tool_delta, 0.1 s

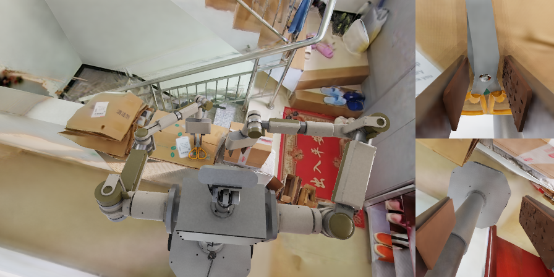R 164 1024 482, -10 99 -5, 96 11 27, 59. L -34 1268 662, -2 92 -39, 100 0 -5, 29. Camera 1360, 2 88 48, 100 -2 0

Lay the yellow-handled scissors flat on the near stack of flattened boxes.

R499498501500500499499 L500500502500500500494
